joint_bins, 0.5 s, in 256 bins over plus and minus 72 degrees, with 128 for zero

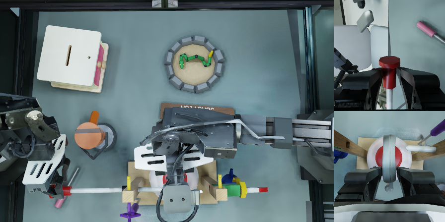R joints -5 19 -15 24 89 -99, -50 -22 191, -41 -3 -91, -7 100 0, 23. L joints 17 -15 45 -48 81 -149, -99 236 175, -76 -1 -65, 65 1 -76, 18. Camera 2 -8 858, 12 0 -99, -1 -100 0

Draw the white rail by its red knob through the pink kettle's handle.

131 129 129 128 126 130 0 128 128 128 128 128 128 0
